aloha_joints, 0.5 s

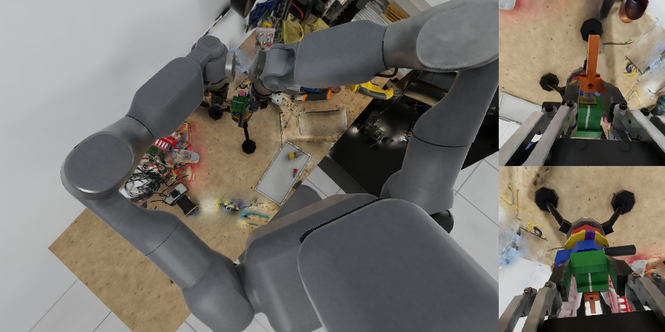R joints -109 -76 61 102 -58 30 7, 472 -25 222, 16 22 -96, -86 51 -3, 46. L joints -51 -73 93 -84 147 -22 -64, 512 44 220, 3 -3 -100, 86 -50 4, 26. Camera 172 95 1094, 11 -5 -99, -39 -92 0
[-0.895, -1.280, 1.630, -1.464, 2.570, -0.376, -1.123, 0.29, -1.908, -1.328, 1.068, 1.785, -1.004, 0.528, 0.121, 0.52]

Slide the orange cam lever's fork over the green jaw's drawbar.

[-0.895, -1.293, 1.622, -1.475, 2.562, -0.396, -1.117, 0.00, -1.908, -1.328, 1.068, 1.785, -1.004, 0.528, 0.121, 0.00]
